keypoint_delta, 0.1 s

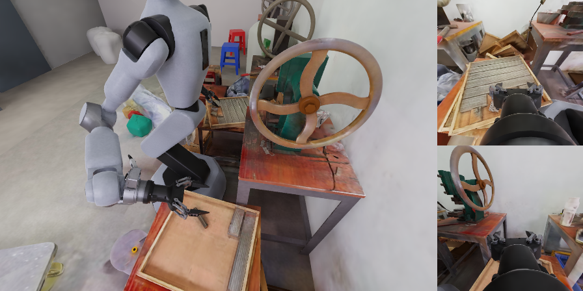R -35 526 323, 96 29 4, 4 1 -100, 90. L -1 725 1259, 75 65 -10, -11 -3 -99, 90. Camera 645, 0 68 74, 100 0 0

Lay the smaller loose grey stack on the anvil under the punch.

L454531504499516519475514521
